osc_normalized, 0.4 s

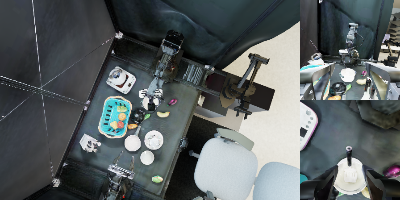R 24 -238 123, 6 -12 -99, -92 -40 -1, 48. L 8 178 305, 2 -100 6, -99 -2 11, 61. Camera -52 -38 1478, 5 -11 -99, -93 -36 0

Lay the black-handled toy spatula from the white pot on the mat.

[0.004, -0.021, -0.017, -0.046, -0.010, 0.006, -0.56, 0.000, 0.000, 0.000, 0.000, 0.000, 0.000, -1.00]
